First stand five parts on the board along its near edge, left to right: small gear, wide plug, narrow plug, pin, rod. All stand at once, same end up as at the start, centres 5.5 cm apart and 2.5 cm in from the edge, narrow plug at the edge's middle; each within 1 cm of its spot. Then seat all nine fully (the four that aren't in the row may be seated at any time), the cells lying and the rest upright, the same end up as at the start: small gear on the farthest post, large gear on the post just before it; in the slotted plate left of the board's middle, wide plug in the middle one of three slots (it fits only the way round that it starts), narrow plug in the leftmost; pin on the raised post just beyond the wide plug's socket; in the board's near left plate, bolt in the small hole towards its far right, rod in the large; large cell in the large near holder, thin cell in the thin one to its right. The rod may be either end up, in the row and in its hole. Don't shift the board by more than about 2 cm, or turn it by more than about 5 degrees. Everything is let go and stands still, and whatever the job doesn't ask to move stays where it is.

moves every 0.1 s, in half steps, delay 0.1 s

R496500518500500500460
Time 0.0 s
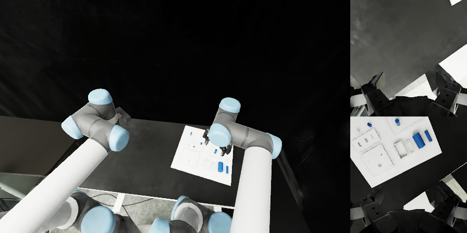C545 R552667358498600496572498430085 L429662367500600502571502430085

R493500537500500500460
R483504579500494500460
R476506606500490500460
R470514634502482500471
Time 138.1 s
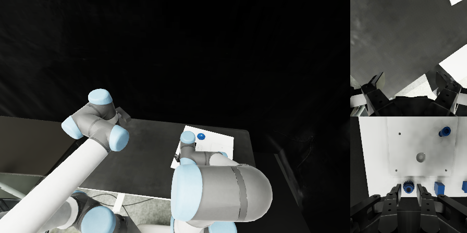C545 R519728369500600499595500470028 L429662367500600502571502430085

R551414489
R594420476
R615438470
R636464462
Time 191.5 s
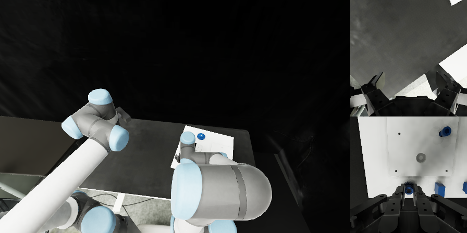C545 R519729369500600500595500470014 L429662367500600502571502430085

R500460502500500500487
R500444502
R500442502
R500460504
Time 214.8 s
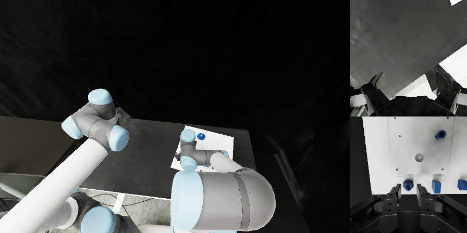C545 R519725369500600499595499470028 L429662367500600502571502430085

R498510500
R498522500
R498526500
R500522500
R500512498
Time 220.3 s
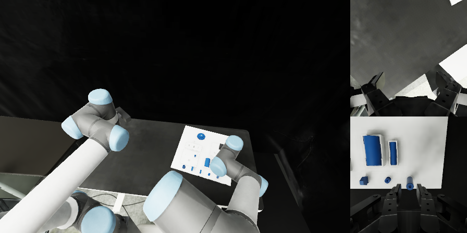C545 R571717353500600500595500470028 L429662367500600502571502430085

hold
hold
R488484503
R475468506
R428462522
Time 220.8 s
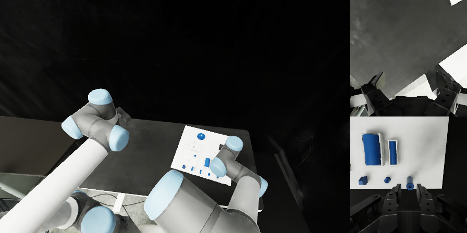C545 R570716353500600499595500470028 L429662367500600502571502430085

R390470534
R355484545
R351494547
R347510549
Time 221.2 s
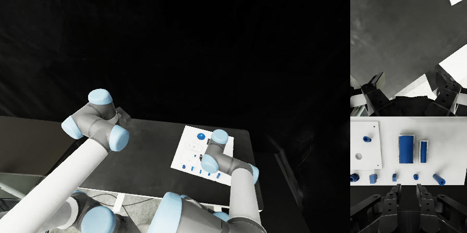C545 R550712359500600499595500470028 L429662367500600502571502430085

R351518549
R372540543
R392556535
R438562521
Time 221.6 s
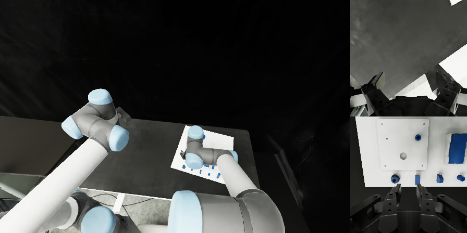C545 R525717367500600499595499470028 L429662367500600502571502430085

R467552511
R494528503
R496512502
hold
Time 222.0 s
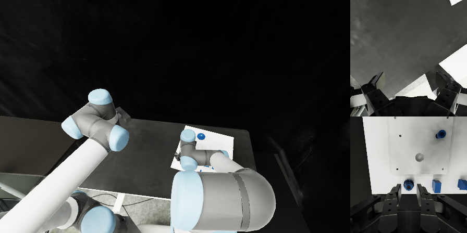C545 R519725369500600499595499470028 L429662367500600502571502430085

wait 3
R500510500
R500522500
R500526498
R500522498
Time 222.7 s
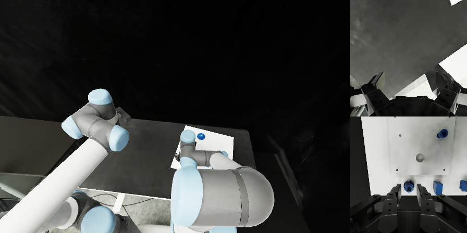C545 R519727369500600499595500470028 L429662367500600502571502430085

R500512498
R500506500
hold
hold
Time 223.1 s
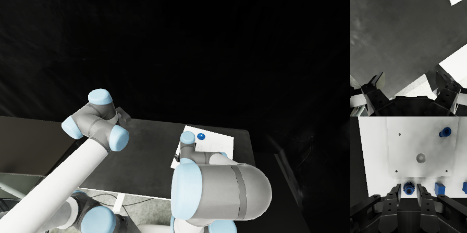C545 R519729369500600499595500470028 L429662367500600502571502430085

R500500498500500500473
R500498498500500500473
R500498498500500500475
R500498500500500500487
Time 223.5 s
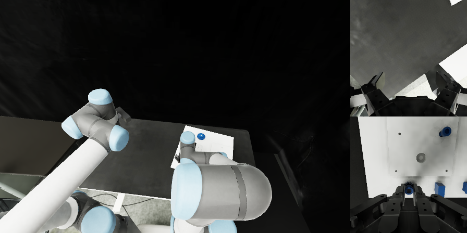C545 R519729369500600499595500470013 L429662367500600502571502430085

R500480500500500500487
R500462500500500500487
R500444502
R500442502
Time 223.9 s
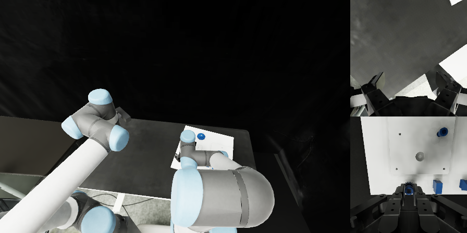C545 R519725368500600499595499470014 L429662367500600502571502430085

R500460502
R500482502
R500496502
hold
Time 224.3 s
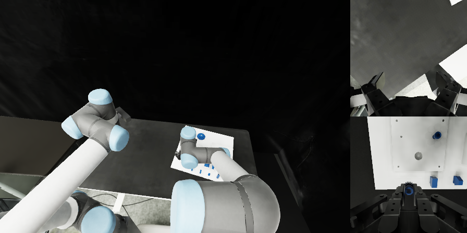C545 R519720369500600499595499470014 L429662367500600502571502430085

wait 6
R500516502
R500532502
R500548500
R500550498
R500540496
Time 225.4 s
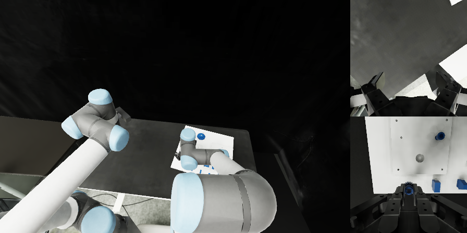C545 R519725369500600500595500470014 L429662367500600502571502430085

R500528496
R500514496
R500510496
R500506496
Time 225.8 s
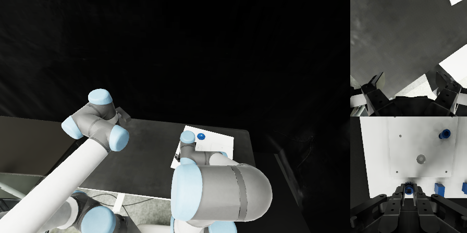C545 R519728369500600500595500470014 L429662367500600502571502430085

R500506496
R500504496
hold
hold
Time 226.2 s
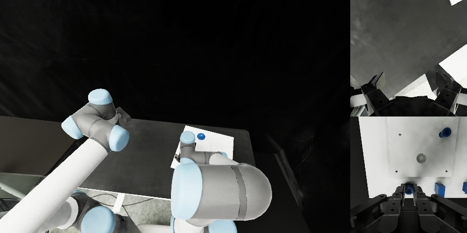C545 R519729369500600499595500470014 L429662367500600502571502430085

hold
hold
R500500500500500500514
R500500500500500500514
R500482500500500500514
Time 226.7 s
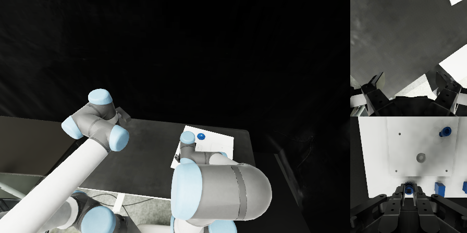C545 R519729369500600499595500470018 L429662367500600502571502430085

R502464500500500500505
R527432494
R553414487
R593418476
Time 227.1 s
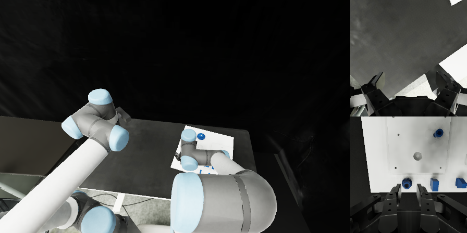C545 R521722368500600499595499470028 L429662367500600502571502430085

R615438468
R634464462
R638476460
R638492458
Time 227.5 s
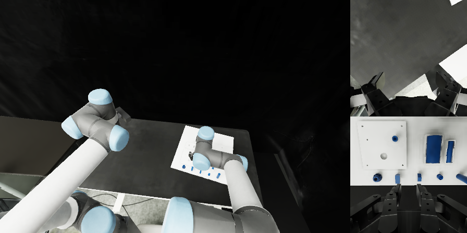C545 R542712362500600499595500470028 L429662367500600502571502430085

R638498458
R620514463
R603524467
R560534479
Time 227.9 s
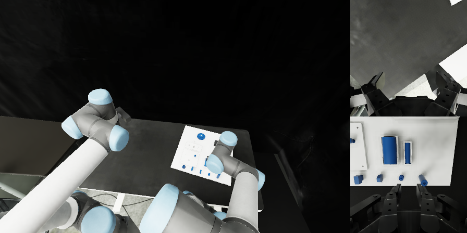C545 R565713355500600499595500470028 L429662367500600502571502430085

R533536489
R506524497
R504510498
hold
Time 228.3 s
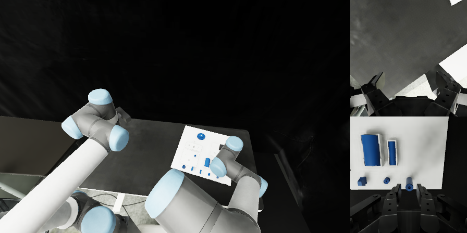C545 R571718353500600499595500470028 L429662367500600502571502430085

hold
R490484503
R475468506
R428462522
R390468536
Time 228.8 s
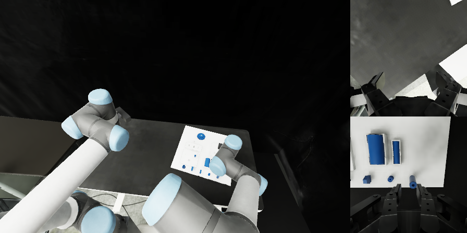C545 R568715354500600499595500470028 L429662367500600502571502430085

R357482547
R351492549
R347508549
R349518549
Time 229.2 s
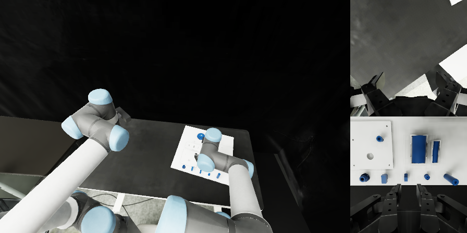C545 R543712361500600499595500470028 L429662367500600502571502430085

R372540541
R392558535
R438560521
R467552513
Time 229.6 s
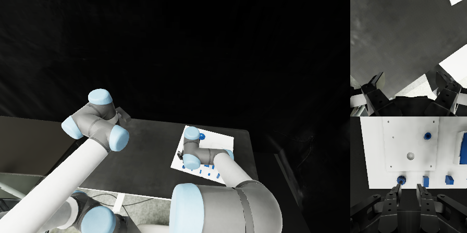C545 R521720368500600499595499470028 L429662367500600502571502430085

R493526505
R498512502
hold
hold
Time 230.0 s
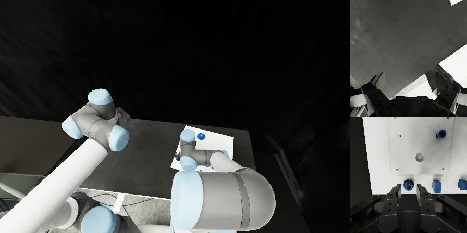C545 R519725369500600499595499470028 L429662367500600502571502430085

R498510500
R498520500
R498526500
R500522500
R500512498
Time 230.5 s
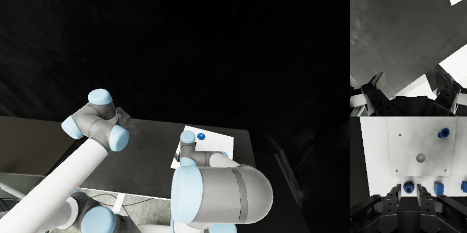C545 R519728369500600499595500470028 L429662367500600502571502430085

R500506498
hold
hold
hold
R500500500500500500473
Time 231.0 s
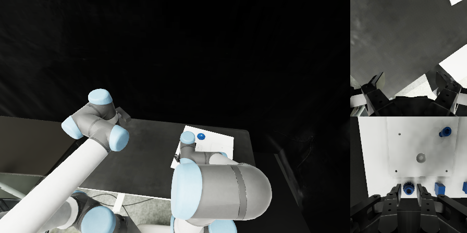C545 R519729369500600499595500470028 L429662367500600502571502430085

R500498500500500500473
R500498500500500500475
R500498500500500500487
R500480500500500500487
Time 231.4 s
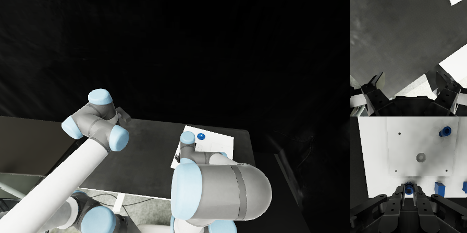C545 R519729369500600499595499470014 L429662367500600502571502430085

R500462500500500500487
R500446502
R500442504
R500460504
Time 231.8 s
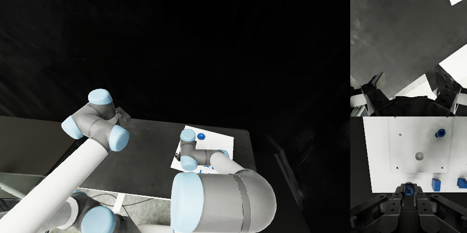C545 R519723368500600499595499470014 L429662367500600502571502430085

R500480502
hold
hold
R500514502
R500532502
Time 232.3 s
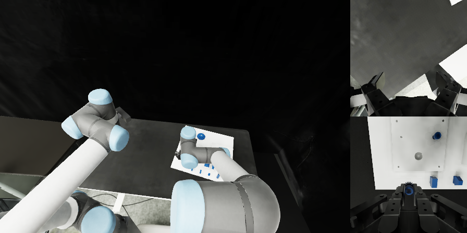C545 R519720369500600499595499470014 L429662367500600502571502430085

R500546500
R500550500
R500538500
R500526498
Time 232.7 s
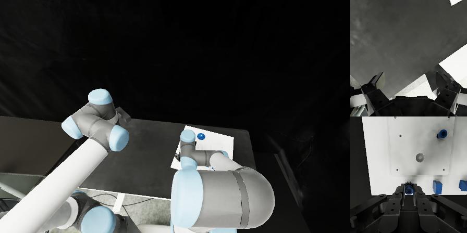C545 R519727369500600500595500470014 L429662367500600502571502430085

R500510498
R500506498
hold
hold
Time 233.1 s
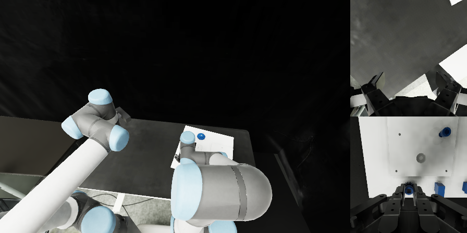C545 R519729369500600499595500470014 L429662367500600502571502430085

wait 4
R500500500500500500514
R500500500500500500514
R500482500500500500514
R502464500500500500505
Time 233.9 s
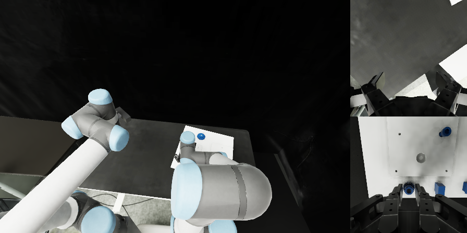C545 R519729369500600499595499470025 L429662367500600502571502430085

R527432492
R551414487
R593418474
R615436470
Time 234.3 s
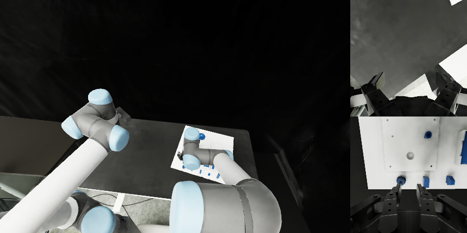C545 R525718367500600499595499470028 L429662367500600502571502430085

R634464462
R636476460
R636492456
R636498458
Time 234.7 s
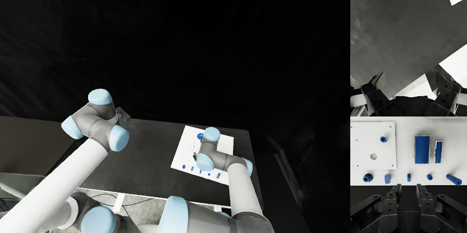C545 R548711360500600499595500470028 L429662367500600502571502430085

R620514463
R603526467
R560534479
R531536489
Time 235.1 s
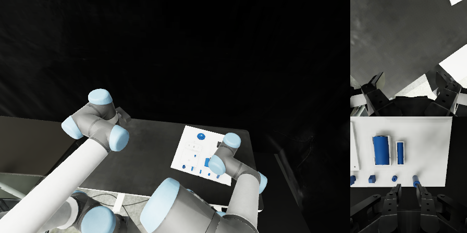C545 R567713354500600499595500470028 L429662367500600502571502430085

R506522497
R502510496
hold
hold
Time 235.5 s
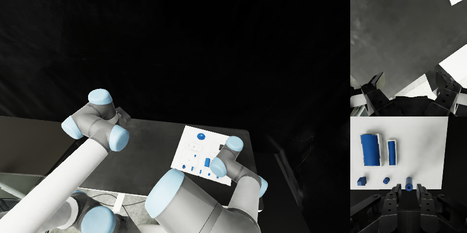C545 R571718353500600499595500470028 L429662367500600502571502430085

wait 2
R488484505
R475468508
R428462524
R390468534
R355482547
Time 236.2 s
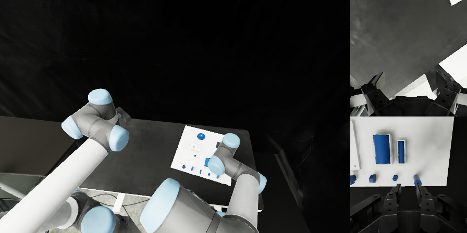C545 R563713355500600499595500470028 L429662367500600502571502430085

R351492549
R349510549
R349518549
R370542543
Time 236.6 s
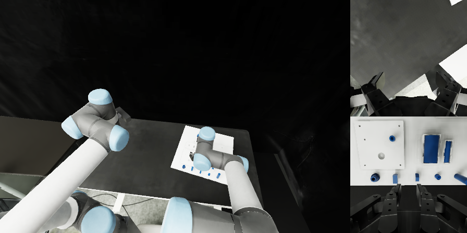C545 R536713363500600499595499470028 L429662367500600502571502430085

R390558536
R438562521
R469550513
R493528505
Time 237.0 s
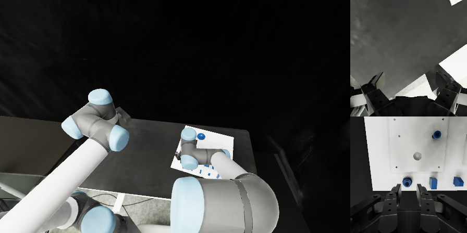C545 R519723368500600499595499470028 L429662367500600502571502430085

R496512502
hold
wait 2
R498512500
R500522500
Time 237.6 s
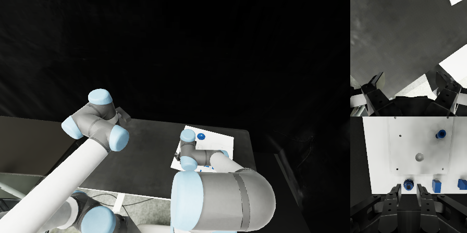C545 R519725369500600499595499470028 L429662367500600502571502430085

R500526500
R500522500
R500514500
R500508500
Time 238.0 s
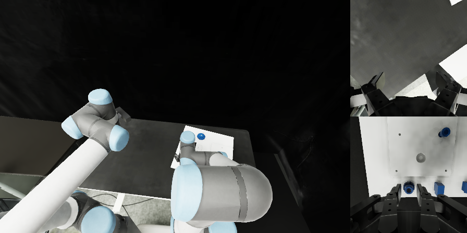C545 R519729369500600499595499470028 L429662367500600502571502430085

hold
hold
R500500500500500500473
R500498500500500500473
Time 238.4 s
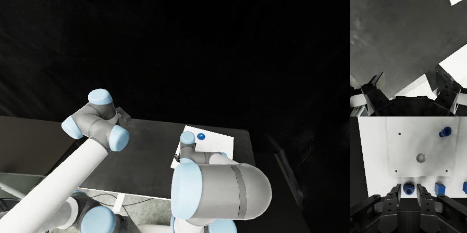C545 R519729369500600499595499470027 L429662367500600502571502430085

R500498500500500500475
R500498500500500500487
R500480500500500500487
R500460500500500500487
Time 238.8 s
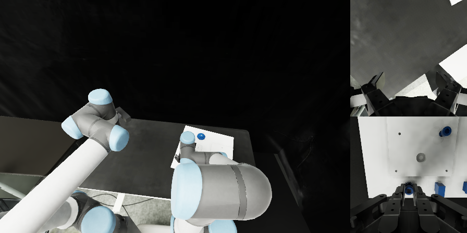C545 R519729369500600499595499470014 L429662367500600502571502430085

R500444502
R500442504
R500462504
R500482504
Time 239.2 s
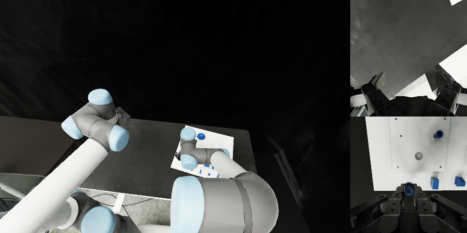C545 R519722368500600499595499470014 L429662367500600502571502430085

R500496502
R500496502
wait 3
R500514502
R500532502
R500548500
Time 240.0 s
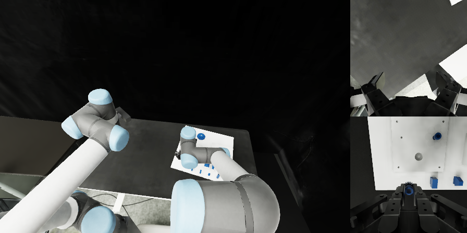C545 R519721369500600499595499470014 L429662367500600502571502430085

R500550498
R500538498
R500526498
R500512498
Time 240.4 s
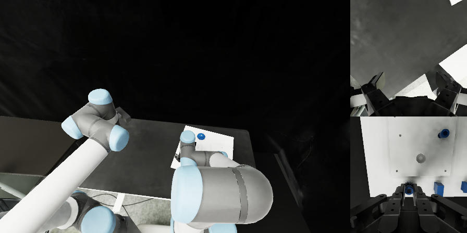C545 R519728369500600500595500470014 L429662367500600502571502430085

R500508496
R500504496
R500504496
hold
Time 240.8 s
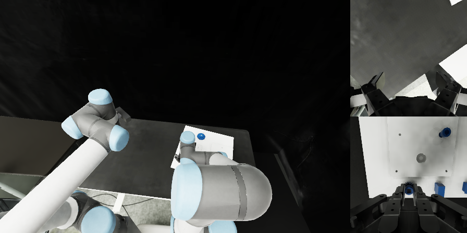C545 R519729369500600500595500470014 L429662367500600502571502430085

hold
hold
R500500500500500500514
R500500500500500500514
R500482500500500500514
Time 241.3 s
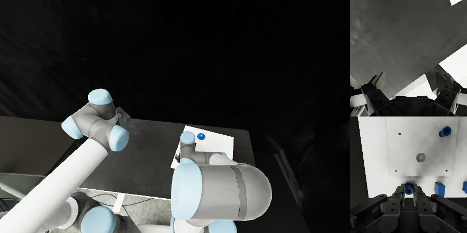C545 R519729369500600499595499470018 L429662367500600502571502430085

R502464500500500500505
R527432494
R551414487
R593418476
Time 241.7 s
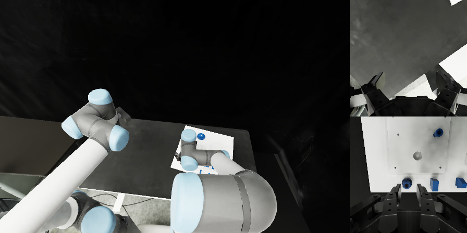C545 R521722368500600499595499470028 L429662367500600502571502430085

R615436470
R636462464
R636474460
R638492458
